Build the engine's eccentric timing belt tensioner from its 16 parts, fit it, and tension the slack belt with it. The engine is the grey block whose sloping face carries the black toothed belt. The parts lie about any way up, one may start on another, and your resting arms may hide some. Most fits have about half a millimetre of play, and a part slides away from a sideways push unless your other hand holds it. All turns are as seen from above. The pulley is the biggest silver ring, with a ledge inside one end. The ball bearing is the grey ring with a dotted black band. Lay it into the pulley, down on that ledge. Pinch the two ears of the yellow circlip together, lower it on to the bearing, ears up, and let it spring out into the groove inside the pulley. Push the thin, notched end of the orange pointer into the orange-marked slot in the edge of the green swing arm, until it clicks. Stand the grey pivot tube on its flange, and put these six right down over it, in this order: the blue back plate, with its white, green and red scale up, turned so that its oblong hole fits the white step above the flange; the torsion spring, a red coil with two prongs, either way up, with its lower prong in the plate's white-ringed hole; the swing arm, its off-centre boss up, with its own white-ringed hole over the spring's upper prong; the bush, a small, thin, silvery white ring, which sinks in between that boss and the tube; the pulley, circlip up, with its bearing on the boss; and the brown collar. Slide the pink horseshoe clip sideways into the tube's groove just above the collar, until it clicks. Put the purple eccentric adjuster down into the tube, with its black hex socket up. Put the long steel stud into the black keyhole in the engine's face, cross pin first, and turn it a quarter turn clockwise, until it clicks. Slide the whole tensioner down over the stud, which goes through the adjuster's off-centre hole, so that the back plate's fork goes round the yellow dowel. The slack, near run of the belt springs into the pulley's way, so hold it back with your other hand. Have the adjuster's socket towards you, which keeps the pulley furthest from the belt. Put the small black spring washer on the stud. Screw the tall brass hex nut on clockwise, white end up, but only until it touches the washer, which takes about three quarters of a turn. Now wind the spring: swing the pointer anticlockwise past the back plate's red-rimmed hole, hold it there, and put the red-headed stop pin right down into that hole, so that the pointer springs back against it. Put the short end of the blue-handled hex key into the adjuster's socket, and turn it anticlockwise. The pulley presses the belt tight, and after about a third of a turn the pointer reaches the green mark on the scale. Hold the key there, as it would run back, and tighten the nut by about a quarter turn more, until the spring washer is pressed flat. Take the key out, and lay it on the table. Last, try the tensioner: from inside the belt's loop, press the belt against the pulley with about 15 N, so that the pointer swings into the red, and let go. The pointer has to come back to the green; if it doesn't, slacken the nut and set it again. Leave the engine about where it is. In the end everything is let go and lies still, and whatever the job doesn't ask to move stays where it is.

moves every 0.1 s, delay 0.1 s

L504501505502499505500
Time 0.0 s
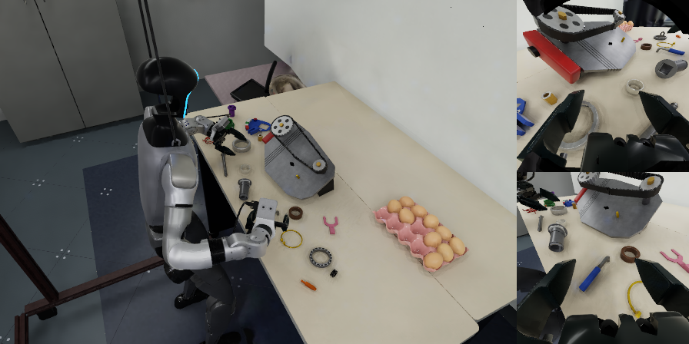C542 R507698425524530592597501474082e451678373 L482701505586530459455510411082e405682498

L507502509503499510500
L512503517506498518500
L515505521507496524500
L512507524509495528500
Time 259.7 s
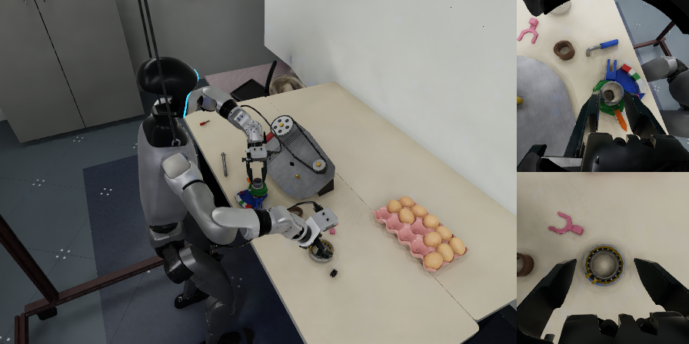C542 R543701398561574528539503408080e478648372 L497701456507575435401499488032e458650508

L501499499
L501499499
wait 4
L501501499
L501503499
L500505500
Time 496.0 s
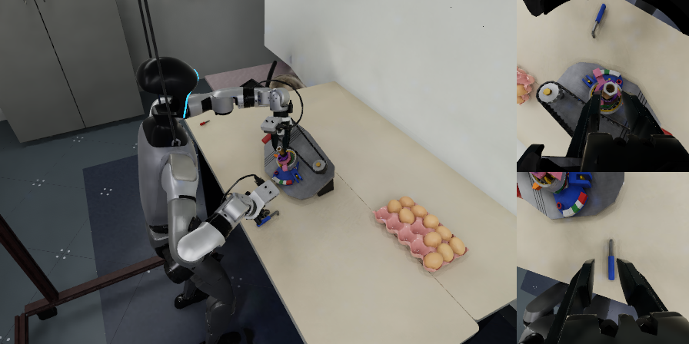C542 R502697427542568560561527425030e460663366 L516681474501592460418523553030e469643493

L501495496
L501495496497495496500
L502495497495490495500
L500497495492482493500
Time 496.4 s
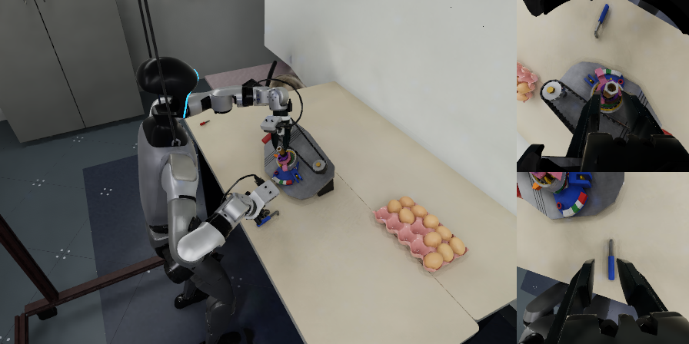C542 R502697427542568560561527425030e460663366 L516680475505591459417527549030e467643496

L501499492490477492500
L501498493489472490500
L502497490488471490500
L502495491486470490500
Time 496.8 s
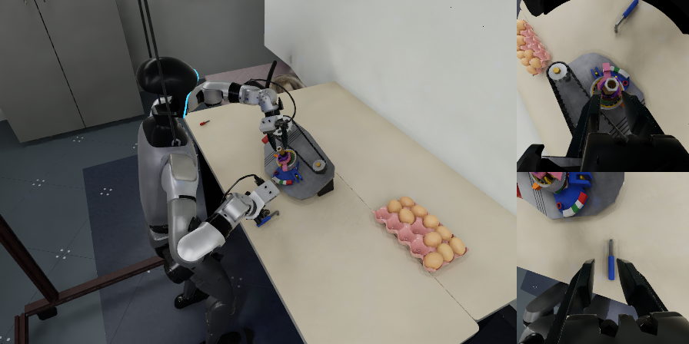C542 R502697427542568560561527425030e460663366 L516681475527585454410539518030e459644507

L502493492486469489500
L502492494487468490500
L502492496487468490500
L502492498487468491500
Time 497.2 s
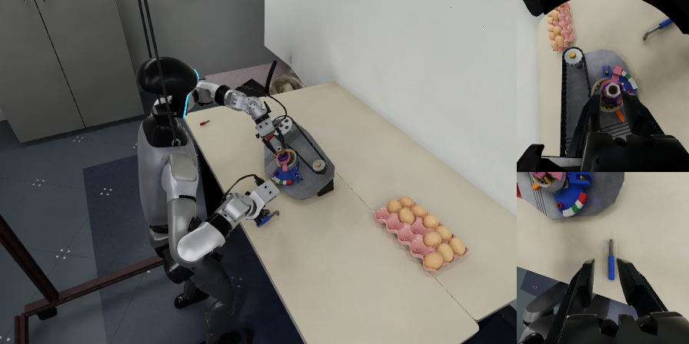C542 R502697427542568560561527425030e460663366 L517681474554573458416548477030e453647512

L502492500487468491500
L502491499487468491500
L502491500487468491500
L502491502487467491500
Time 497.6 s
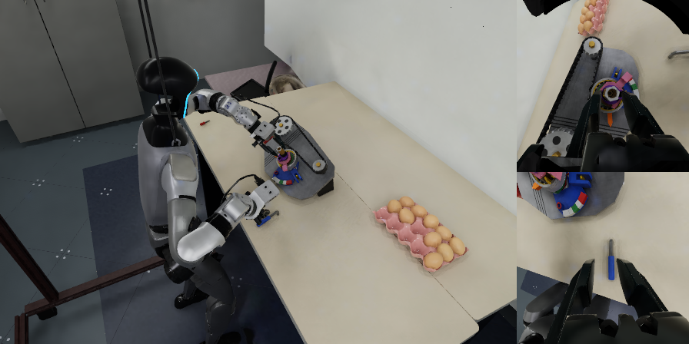C542 R502697427542568560561527425030e460663366 L517681473574562473437549439030e453655510

L502490505487467491500
L501491506487467492500
L500491506487468492500
L500493508488470494500e504519475
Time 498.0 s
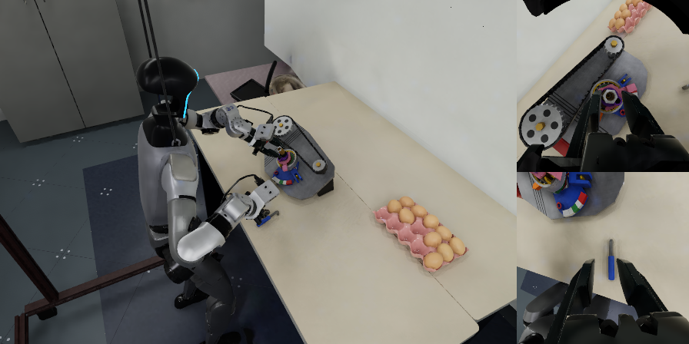C542 R502697427542568560561527425030e460663366 L518680473586551499476538411030e457670498

L500495508489474495500e502509485
L499498503491480496500
L499499497492485497500
L499499498496492498500
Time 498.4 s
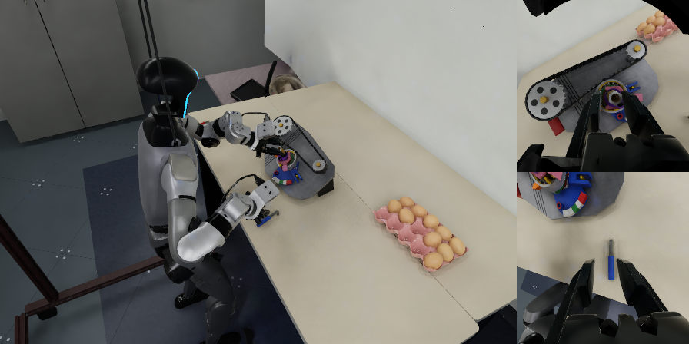C542 R502697427542568560561527425030e460663366 L518679475587547517502530405030e457675492

L499499498498497499500
hold
L499499498
L499499497
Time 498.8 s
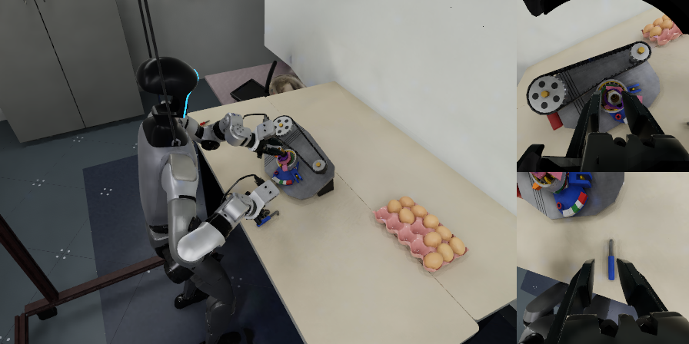C542 R502697427542568560561527425030e460663366 L518678475586547520507528404030e458676490

L500499497
L500499497
L500499497
L499499497
L499499497
L499499498
L500499498
L500499497
L499499498
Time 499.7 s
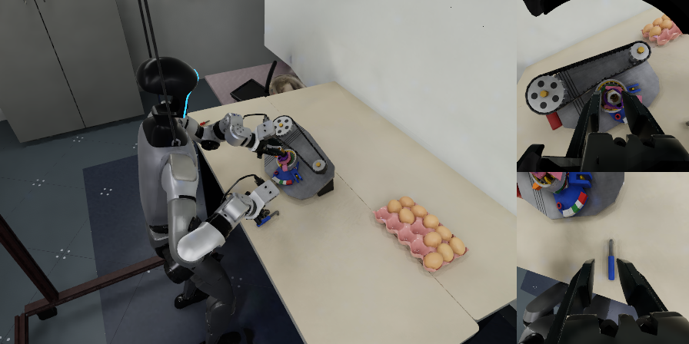C542 R502697427542568560561527425030e460663366 L518679475586547520507527404030e458676490

L499499498
L499499498
L497499497501504500500
L494499497503507501500
L494500496502506501500
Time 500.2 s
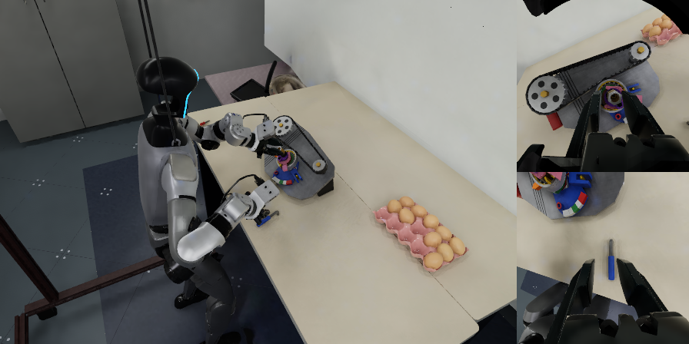C542 R502697427542568560561527425030e460663366 L517679475586547519506528404030e457676490

L497499496501504500500
L499499497
L499499497
L499499498
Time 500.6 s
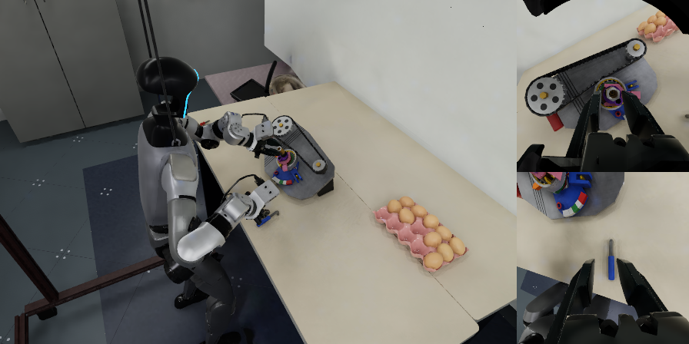C542 R502697427542568560561527425030e460663366 L516679475586548516501530404030e457676491

L499499498
L499499498
L499499498
L499499498
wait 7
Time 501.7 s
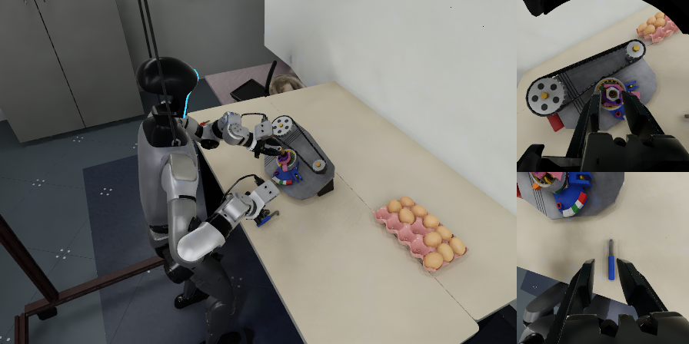C542 R502697427542568560561527425030e460663366 L516678474587547516501530405030e457676491

L500500499500500501470
L500500500500500501470
L500500501500500500483
L501500500499500500483
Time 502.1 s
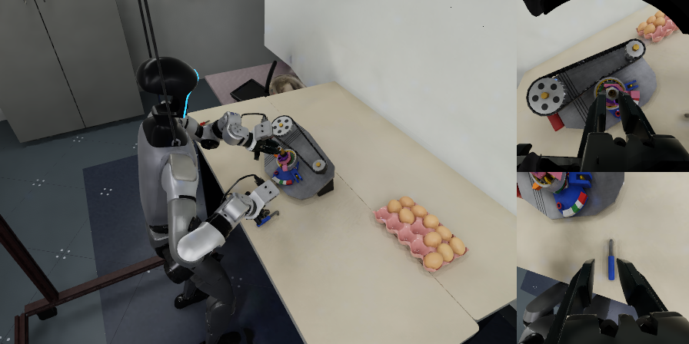C542 R502697427542568560561527425030e460663366 L516678474587547516501530405017e457676491

L501500500499500500483
hold
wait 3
L501501500502506502490
L501502500505511504490
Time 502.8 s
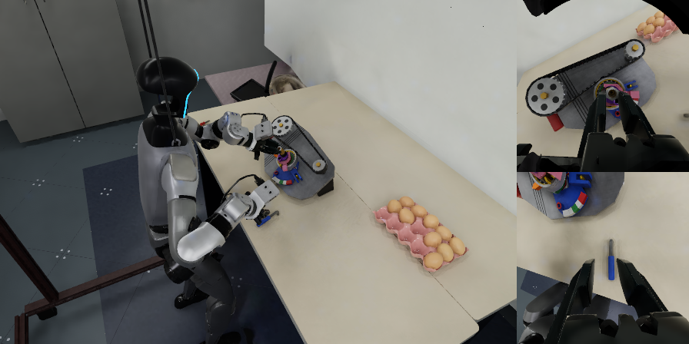C542 R502697427542568560561527425030e460663366 L516678474587548515500530405017e457675492

L500503499510519506490
L499504500513524508490e498471532
L499505499514527509490e497464536
L499505498514527509490
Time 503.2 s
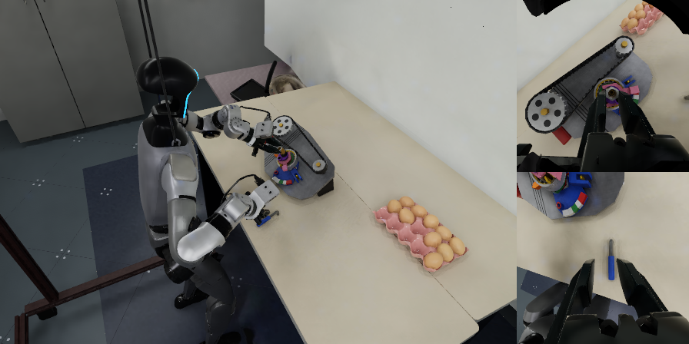C542 R502697427542568560561527425030e460663366 L516678474585553500475539411017e457668499

L499505498513527509490
L499505499513527509490
L499505499514527509490
L499506499514527509490
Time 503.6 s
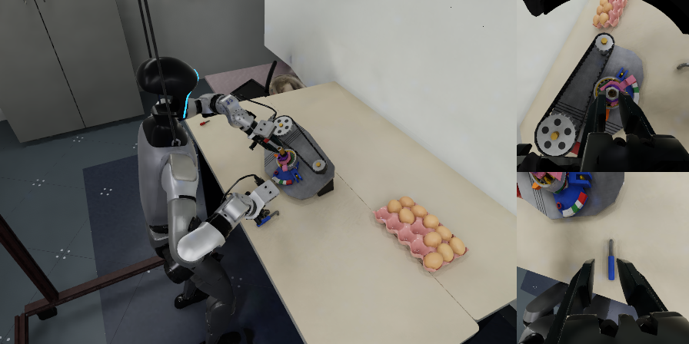C542 R502697427542568560561527425030e460663366 L516679474576563482444549433017e456654509

L500506499513528509490
L499506499513528509490
L499506499513528510490
L499506500513528510490
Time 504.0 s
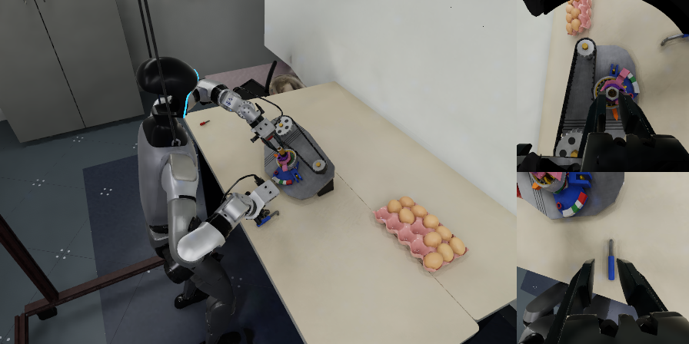C542 R502697427542568560561527425030e460663366 L516679474561573471422551464017e454644511

L498506500513528510490
L498506500514528509490
L498505501514528510490
L498505502514528510490
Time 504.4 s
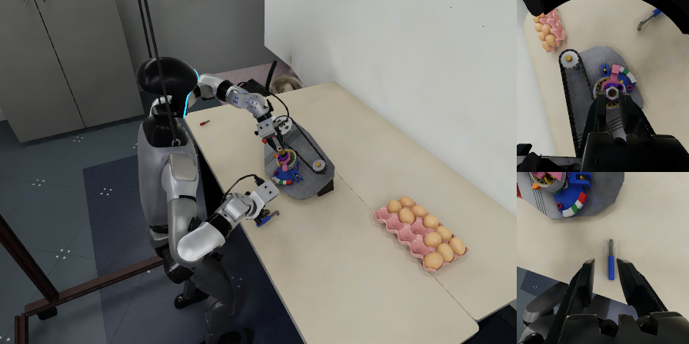C542 R502697427542568560561527425030e460663366 L516679473542584466411545500017e457639509

L498505503514528510490
L498505503514528509490
L498505504513526509490
L498505504512524509490
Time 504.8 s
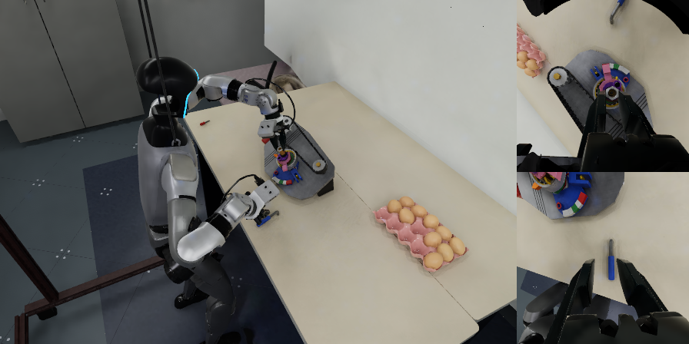C542 R502697427543568560561527425030e460663366 L516679473522593470413533538017e462637503

L498505504511521508490
L498505504509518507490
L498505504508515506490
L498505504507513506490
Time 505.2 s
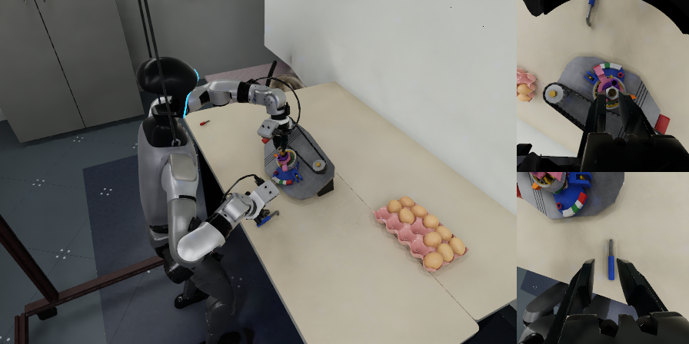C542 R502697427543568560561527425030e460663366 L516680473508597478424520562017e467638496

L498505504504508504490
L498504504502503503490
L497505502
L497505502
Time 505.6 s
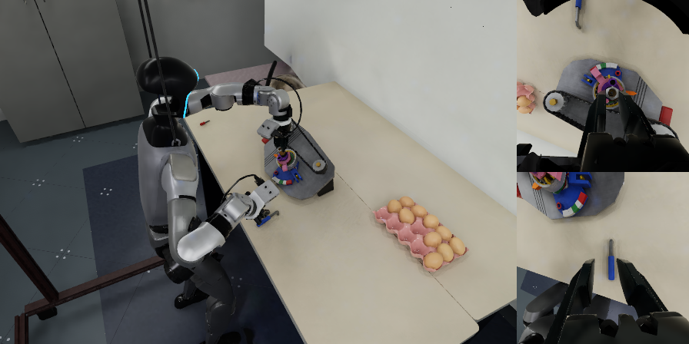C542 R502697427543568560561527425030e460663366 L516680473503598483431514571017e469638491

L497505502
L497505502
L498505502
L498505502
L498505502
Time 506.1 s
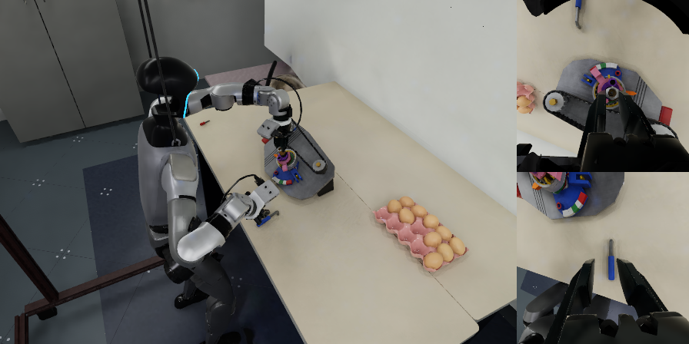C542 R502697427543568560561527425030e460663366 L516680473503599483431514571017e469638491

L497505502
L497505502
L497505502
L498505502
L498505502
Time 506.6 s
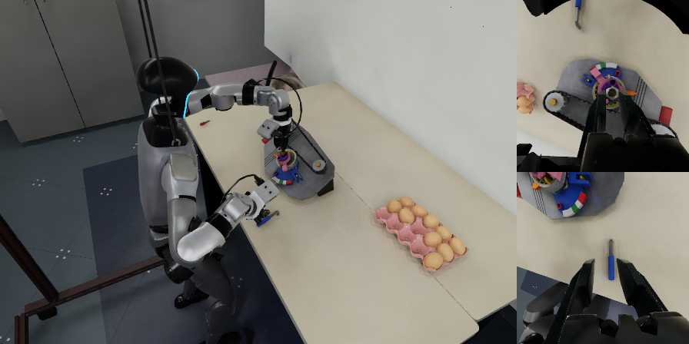C542 R502697427543568560561527425030e460663366 L516680473503599483431514571017e469638491

L498505502
L497505501
L497502501
L496500501
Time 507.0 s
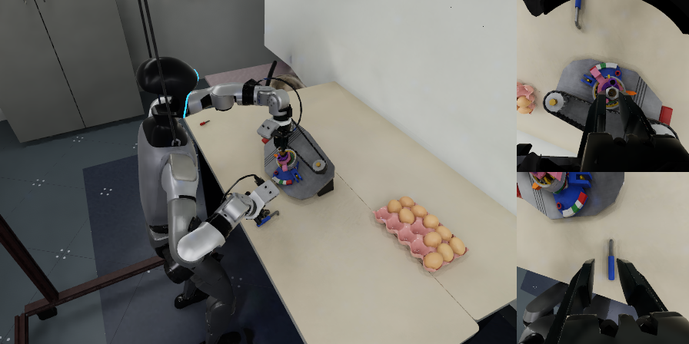C542 R502697427543568560561527425030e460663366 L516680473503599483431514571017e469638491

L496497500
L495495499
L496496499
L496496499
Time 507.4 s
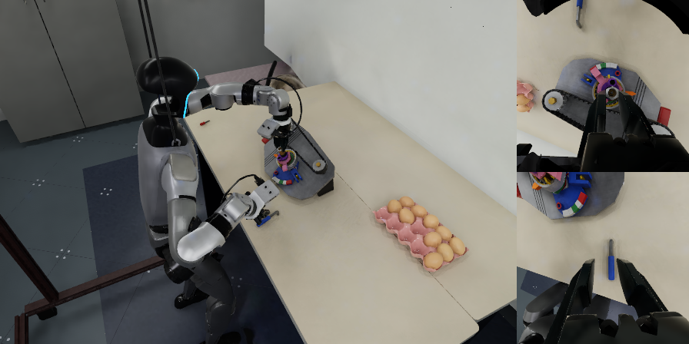C542 R502697427543568560561527425030e460663366 L516680473503598483429514569017e469638492

L496496499
L496496499
L496496499
L496496499
L496496499
L496496499
L496496499
L496496499
L496496499
L496496499
L496496499
L498499500
L499503501
L499503502
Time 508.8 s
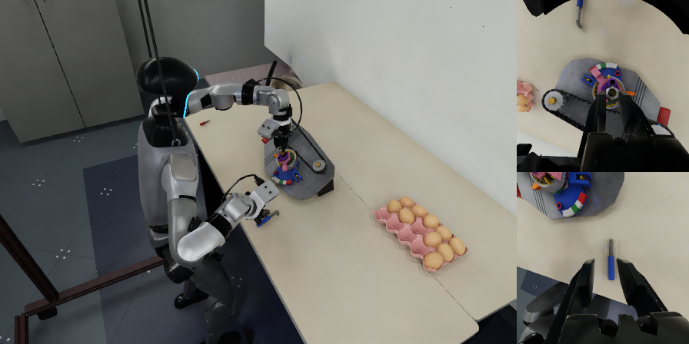C542 R502697427543568560561527425030e460663366 L516680473503599483430514570017e469638491

L499502502
L498502501
L498502501
L498502501
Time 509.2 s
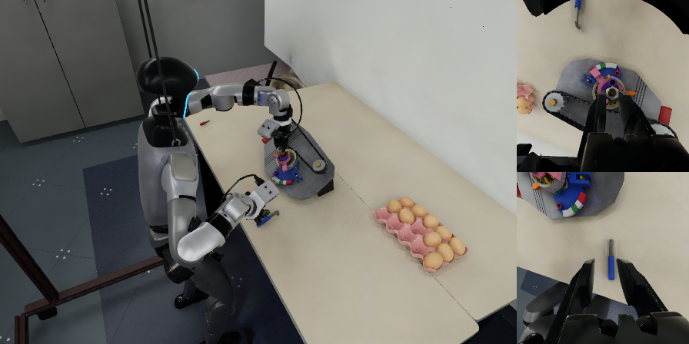C542 R502697427543568560561527425030e460663366 L516680473503599483431514571017e470638491

L498502501
L499502502
L499502502
L498502501
L498502501
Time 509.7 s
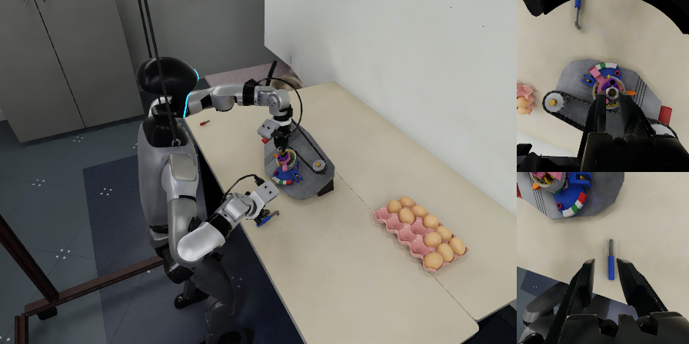C542 R502697427543568560561527425030e460663366 L516680473502599483431514571017e470638490

L498502501
L498502502
L498502502
L498502501500499501514
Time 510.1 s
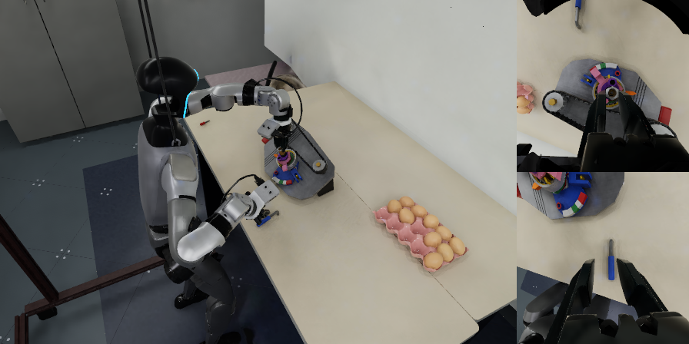C542 R502697427543568560561527425030e460663366 L516680473502599483430514571017e470639491

L498501501499499501514
L499501501499499501511
L503496502
L503496502
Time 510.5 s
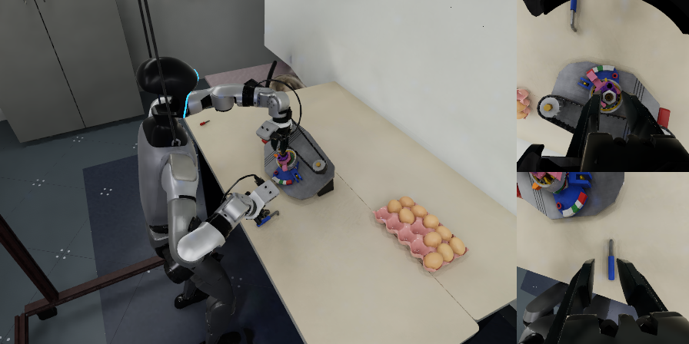C542 R502697427543568560561527425030e460663366 L515681473500599484431511572030e470639491

L503496500
L503496499
L503496499
L503496499
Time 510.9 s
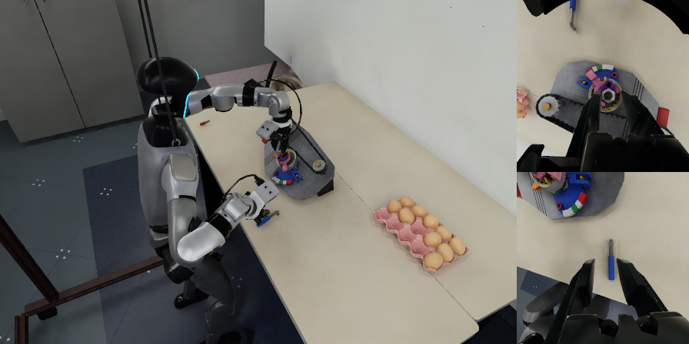C542 R502697427543568560561527425030e460663366 L515681474499599485431511572030e470639491

L502496499
L502495499
L503496500
L503496500498498498500
L503495500498498498500
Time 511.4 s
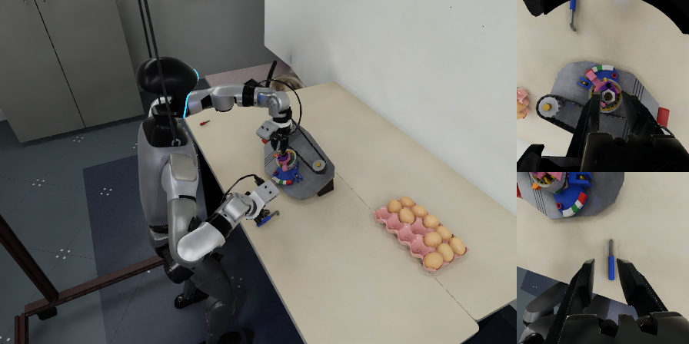C542 R502697427543568560561527425030e460663366 L515681474500599484431511572030e470639491

L503496500
L503496501
L503496500
L499486498
L495477496498497499500
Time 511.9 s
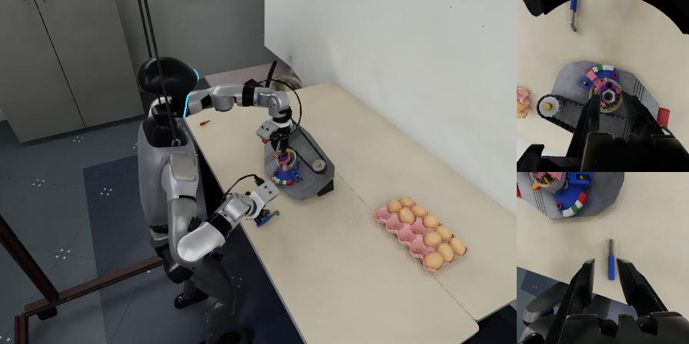C542 R502697427543568560561527425030e460663366 L514681474500599484431511571030e469638492

L500467500493488498494
L507462505488479498494
L512463513485472498500
L515466519483468497500
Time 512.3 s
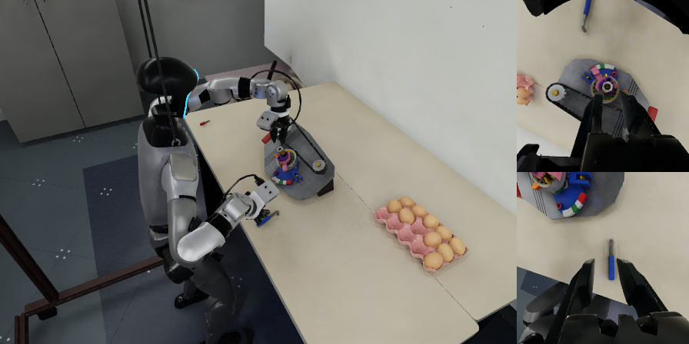C542 R502697427543568560561527425030e460663366 L514672475503598479421515560025e467635495

L514474526484466497500
L513480528485466498500
L511486532486466498500
L509490535486466498500
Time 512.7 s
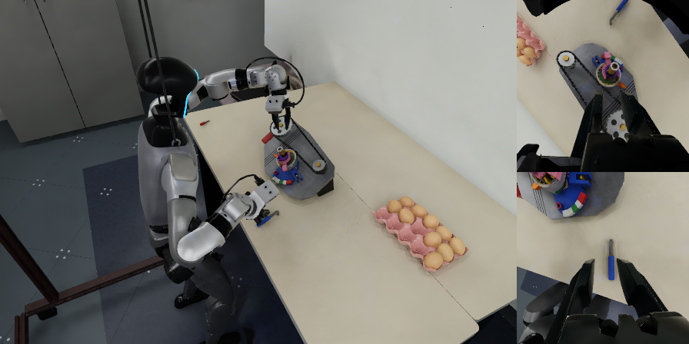C542 R502697427543568560561527425030e460663366 L518665485516593466404523517025e464632499

L505494540487465499500e486494515
L503497540488466500500e487495514
L498502543490466501500
L495504546491465501500
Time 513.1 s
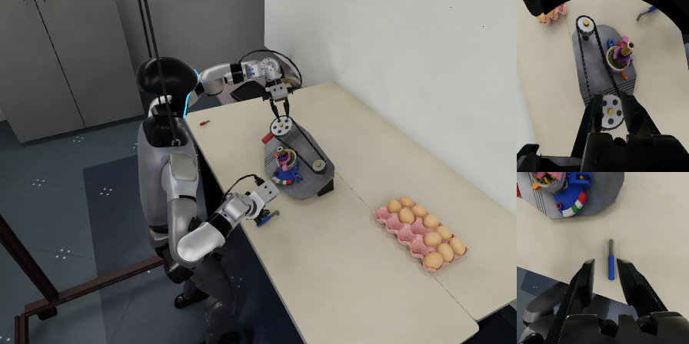C542 R502697427543568560561527425030e460663366 L519665500530588464406522475025e459632504

L490507548492465501500
L487509547492465501500
L482512547492465502500
L479513547493465502500
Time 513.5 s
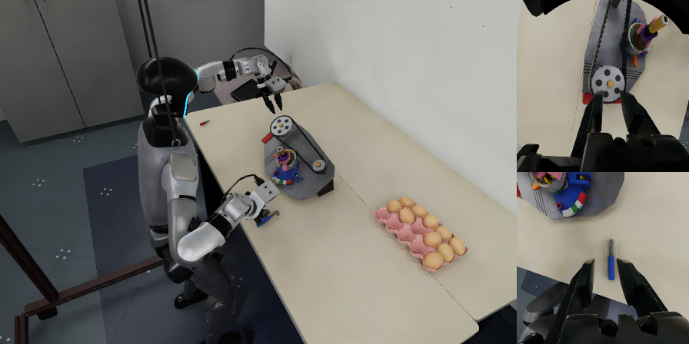C542 R502697427543568560561527425030e460663366 L514669515540587470421516441025e453633510

L475515547494466503500
L471516547494466503500
L466517546495465503500
L463518545495465503500
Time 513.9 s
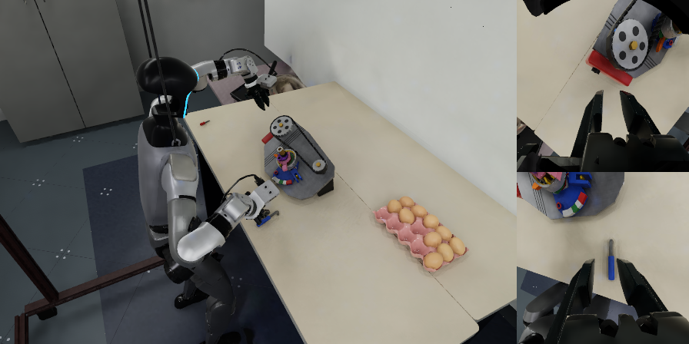C542 R502697427543568560561527425030e460663366 L501677534545588484456506410025e445635515

L460519541496466503500
L457519540496466503500
L453519537497465503500
L451520535497465503500
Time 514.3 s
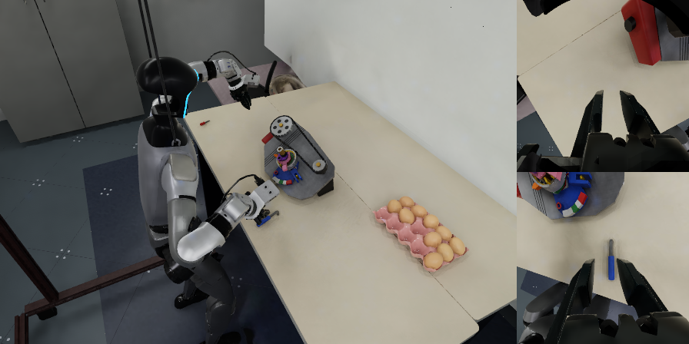C542 R502697427543568560561527425030e460663366 L487685547544590497490501400025e437637518

L447522531497465504500
L446522529497466504500
L444524526498466503500
L442526524499465503500
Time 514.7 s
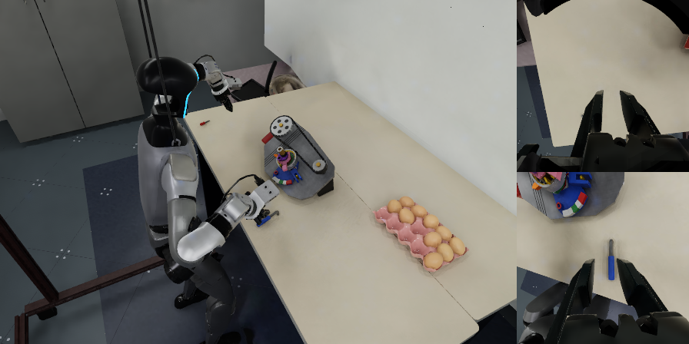C542 R502697427543568560561527425030e460663366 L464696557534594511535498406025e428640519

L448524520500468502500
L456520518501472501500
L466513516502478500500
L471508514502482500500
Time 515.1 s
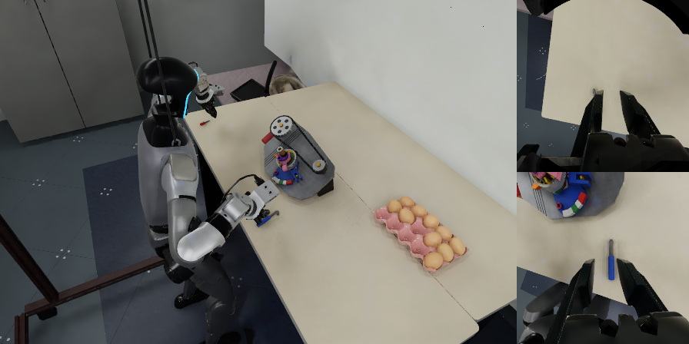C542 R502697427543568560561527425030e460663366 L449705561525595518561499420025e423642520

L481502511502489500500
L488498509502493501500e495504500
L492496508503496501500
L493495508503497501500
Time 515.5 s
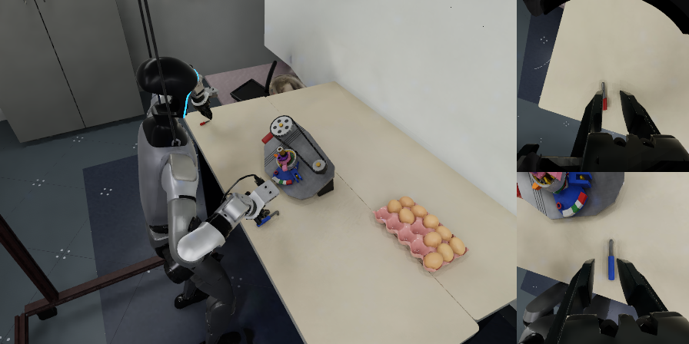C542 R502697427543568560561527425030e460663366 L445708562523595519569498427025e422643520

L496493508503498500500
L493495507503498501500
L492496507503497501500
L493496507502497501500
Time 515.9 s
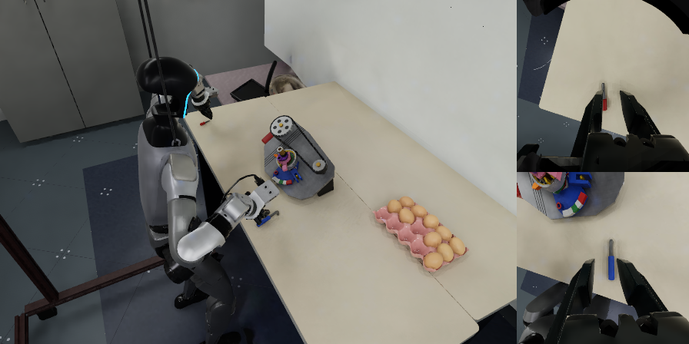C542 R502697427543568560561527425030e460663366 L445708562524595520568498427025e421644520

L493495507502497501500
L492495507502497501500
L491497506502497502500
L491497506503497502500
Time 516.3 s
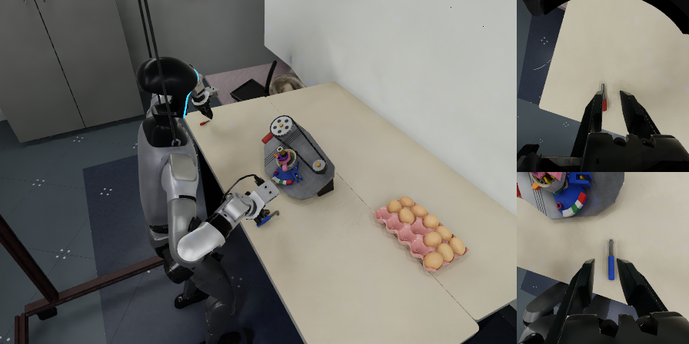C542 R502697427543568560561527425030e460663366 L446707562524595520569498427025e421644520

L491497506503497502500
L493497506502498501500
L494495507502498500500
L493495507502497500500
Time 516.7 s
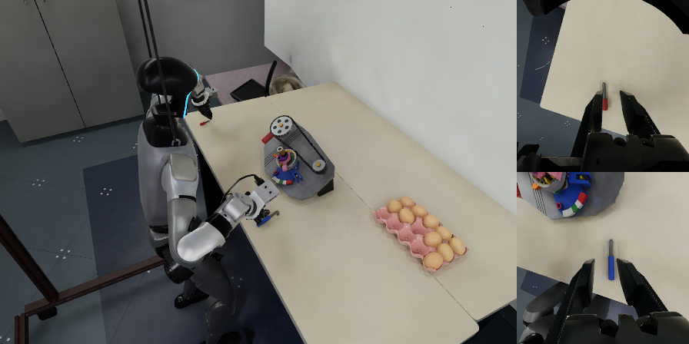C542 R502697427543568560561527425030e460663366 L445708562523595520568498427025e421644519

L492496507502497501500
L492496507502497501500
L492496507503497502500e493510500
L492497506502498502500e490523499
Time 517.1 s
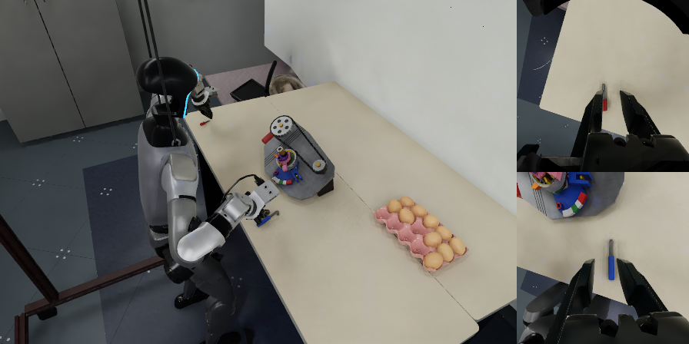C542 R502697427543568560561527425030e460663366 L445708562524595519569498427025e421645519

L496492508503498500500e492533498
L502483513506497497500e500534496
L496481516507495499500e503525496
L491484516507495501500
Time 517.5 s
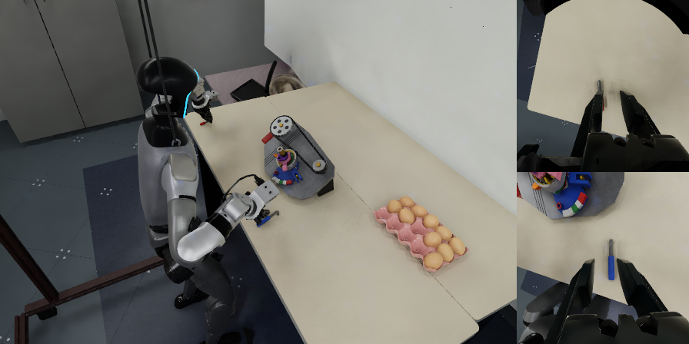C542 R502697427543568560561527425030e460663366 L446710560524596516568495427025e420656519

L489488513505496502500
L492493507503498502500
L494496505502499501500
L494496505502498502500
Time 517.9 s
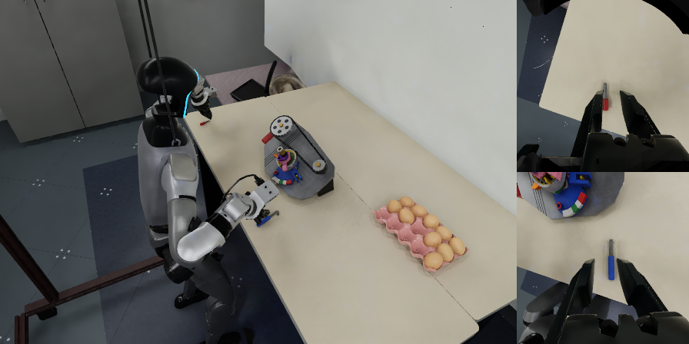C542 R502697427543568560561527425030e460663366 L445708563524595520570497428025e421659518

L494496505502499502500
L494496504502498502500
L493497504502499502500
L494497504502499502500
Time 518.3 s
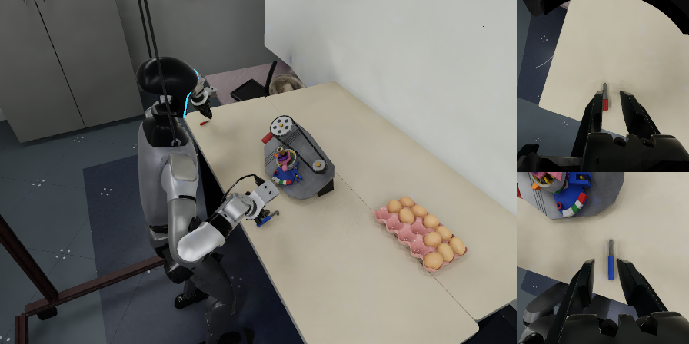C542 R502697427543568560561527425030e460663366 L445708563524595520570497429025e421659518

L495497504502499502500
L495497504502499502500
L495497504502499502500
L495497504502499502500
L493499506503498502500
L492502508504497503500
L492504509504496503500
